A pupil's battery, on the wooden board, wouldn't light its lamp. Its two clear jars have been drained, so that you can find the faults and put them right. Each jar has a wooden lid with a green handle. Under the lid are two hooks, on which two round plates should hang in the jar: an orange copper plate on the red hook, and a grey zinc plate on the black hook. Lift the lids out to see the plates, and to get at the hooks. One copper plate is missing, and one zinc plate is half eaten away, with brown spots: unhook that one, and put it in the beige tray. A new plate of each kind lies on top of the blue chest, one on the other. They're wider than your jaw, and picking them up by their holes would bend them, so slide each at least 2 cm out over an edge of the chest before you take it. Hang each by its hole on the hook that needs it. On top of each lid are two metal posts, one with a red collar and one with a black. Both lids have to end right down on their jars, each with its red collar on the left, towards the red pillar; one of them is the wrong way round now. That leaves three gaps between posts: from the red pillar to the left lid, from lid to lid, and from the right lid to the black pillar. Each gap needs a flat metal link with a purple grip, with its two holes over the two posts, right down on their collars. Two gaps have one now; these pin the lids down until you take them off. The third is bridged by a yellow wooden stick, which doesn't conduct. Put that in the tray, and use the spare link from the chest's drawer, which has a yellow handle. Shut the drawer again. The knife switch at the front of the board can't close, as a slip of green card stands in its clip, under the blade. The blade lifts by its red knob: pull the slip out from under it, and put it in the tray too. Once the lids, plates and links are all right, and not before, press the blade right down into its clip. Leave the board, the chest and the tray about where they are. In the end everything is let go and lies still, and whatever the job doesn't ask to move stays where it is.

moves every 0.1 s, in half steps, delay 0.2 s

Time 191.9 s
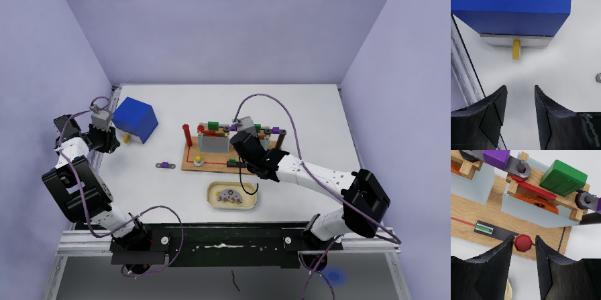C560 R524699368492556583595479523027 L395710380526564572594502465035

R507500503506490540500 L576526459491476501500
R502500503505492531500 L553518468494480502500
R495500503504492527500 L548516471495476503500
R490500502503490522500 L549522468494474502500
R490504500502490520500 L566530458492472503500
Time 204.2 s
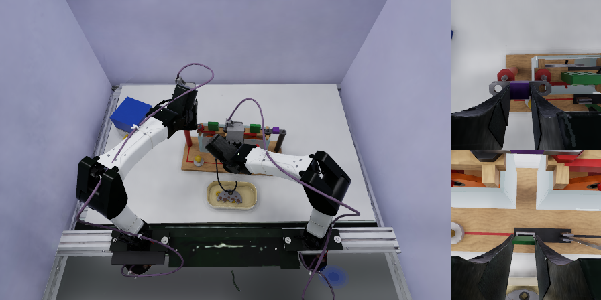C560 R508712369504565576600500495025 L469689389505570571600499493024

L506476513510498498490
L502480510508498497490
L500484507506498498490
L501486504
L500488503
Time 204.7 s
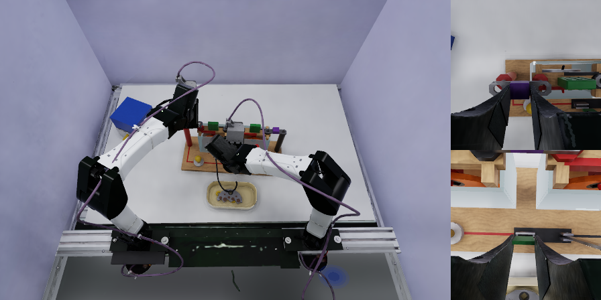C560 R508712369504565576600500495025 L470687391505567574600499494024

L501490502
L500492500
L500494500
L502496499
L499496498
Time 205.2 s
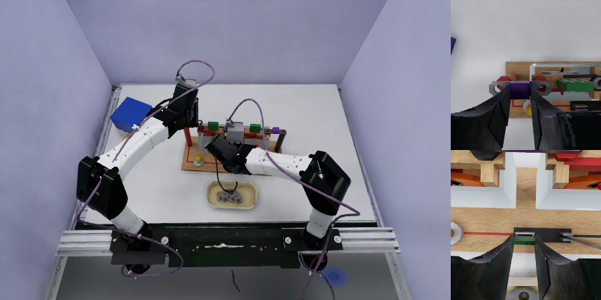C560 R508712369504565576600500495025 L470686391505566575600498495024

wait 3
R502494489497494500490 L502506499498500501490
R502490479496486498490 L503516500495500503490
R506478459489472495490 L502524503492500503490
R505460445487460495490 L502532503491500504490
R504442436485450496490 L502540503489500505490
R506440428482446495490 L501548502487500506490
R511458422479442491490 L501552502487500506490
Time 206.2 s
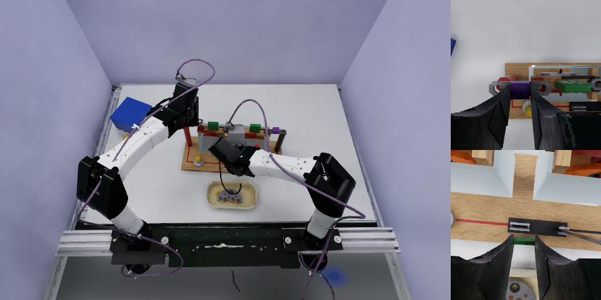C560 R510713365499569573600497504025 L470686392505566575600498495024

R513476418476442487490 L501550502487500506490
R515494414477440484490 L500552500487500506490
R515500414475440486490 L500552500487500506490
R515508414476440487490 L500544500489500505490
R512512413478440489490 L499538498489500505490
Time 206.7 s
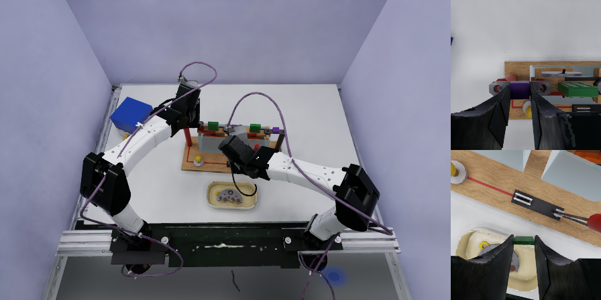C560 R512706354482576562595497531025 L470690393504569573600500495024

R512520413478438489490 L500536497491500504490
R511524414479438491490 L499536498491500504490
R508530421480442492490 L499536498491500504490
R506532428481448494490 L500536497491500504490
R501538446486460498490 L500534497491500504490
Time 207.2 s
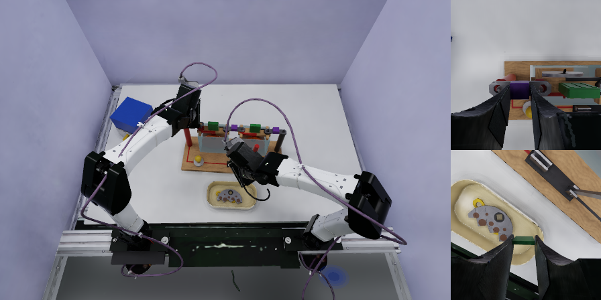C560 R516711342472585544581497558025 L470691393504569572600500495024

R495540462491470501490 L500526500495500503490
R492536474495478503490 L500512500
R481526487500484507490
R477516494503486508490
R476516497503488508490
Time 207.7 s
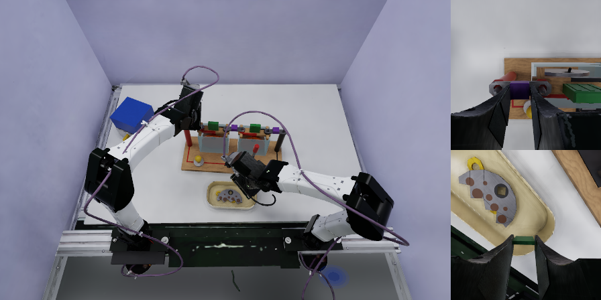C560 R519721334470590531571499571025 L470695392502572569600502495024

R479516495502490506490
R481512494502490506490
R481512494502490506490
R482510495502492506490
R482512495501492504490
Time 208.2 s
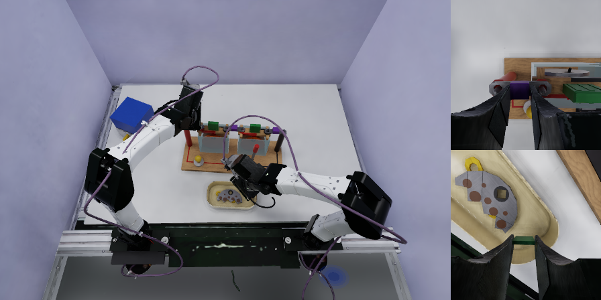C560 R519724334468589532570499572025 L470695392502572569600502495024

R484508494501492504490
R484502494501492504490
R484498494501492504490
R484496494501492504490
R485496493501492504490
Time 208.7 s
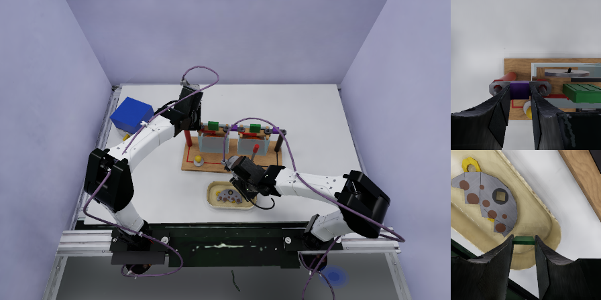C560 R519727334468589532570499572025 L470695392502571570600502495024

R485498493500492503490
R488498494500492503490
R492498496500494503490
R494498499
R497498500
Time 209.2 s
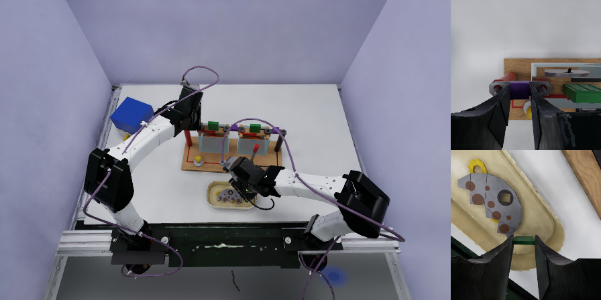C560 R517727334466589531568500574025 L470695392502571570600502495024

hold
hold
hold
R500500500500500500516 L499502498498502501514
R500500500500500500516 L499502498498502501511
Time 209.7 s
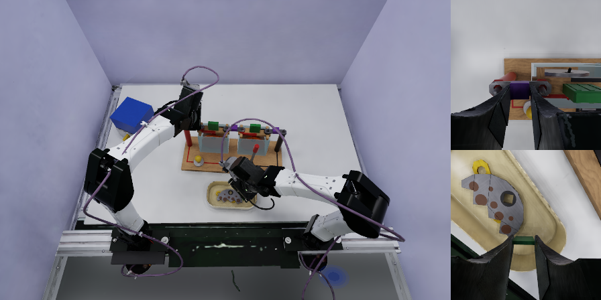C560 R517726334465589531567501575025 L470695392502571570600502495024

R500500500500500500514 L499500498498502501509
L499502496
R500480500 L497484492
R500460500 L498464490
R505430504503504500500 L495432482
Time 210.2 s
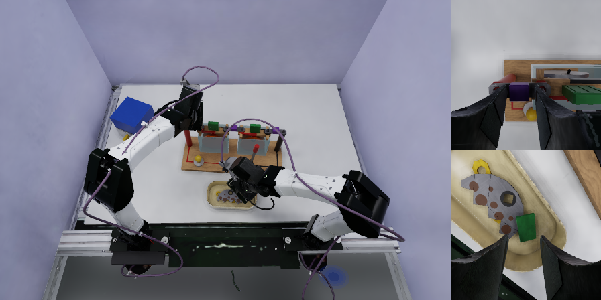C560 R517726334465589531567501575039 L471695393503571571600502495035

R506398513504506502500 L494400477499502498500
R513398522512512506500 L488382472503506498500
R525418529516518509500 L478382464505510497500
R541450530516522506500 L472384456505512497500
R553462544521532505500 L462388446511520495500
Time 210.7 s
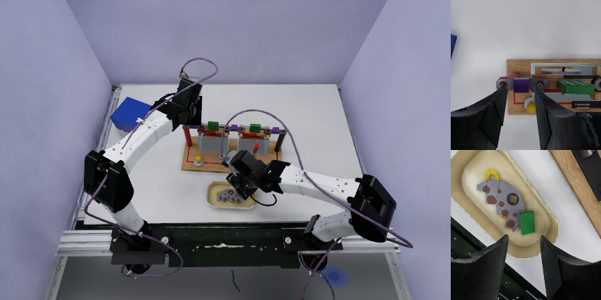C560 R515715335462586533567501574039 L470686392503571570600502494035

R563468556526540509500 L453392440516524491500
R554478545522534507500 L458418447513520494500
R548474552525536512500 L452450436515526494500
R541466559528538515500 L455480432514534495500
R539470556525536514500 L458502437509532496500
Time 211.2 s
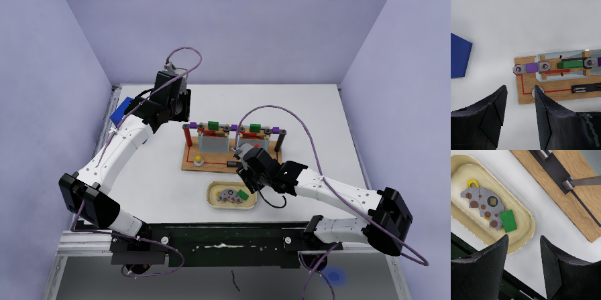C560 R523709340463580547575496566039 L464668385512564576599500484035

R542466561529538517460 L458482439519536492500
R544462562533540519460 L465466444528542488500
R539466556529536517473 L470474447525540487500
R545460561531540520500 L469478441526542489500
R547454567535542522500 L475482440526546489500
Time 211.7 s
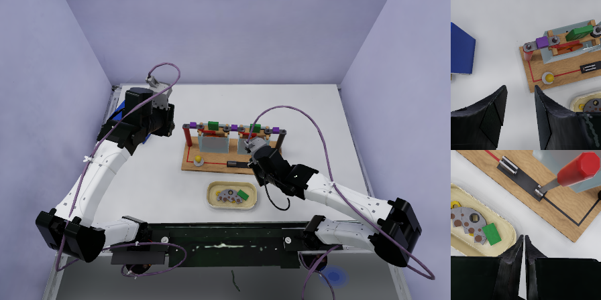C560 R529706347467570563585493553000 L452670372525560576595500470035

R542462556530538518500 L487490450520540491500
R545458561532540521500 L494504453519538492500
R545452564535540522500 L503514459519538492500
R541460555528536519500 L506520467514532492500
R540460553528534519500 L503510473513524494500
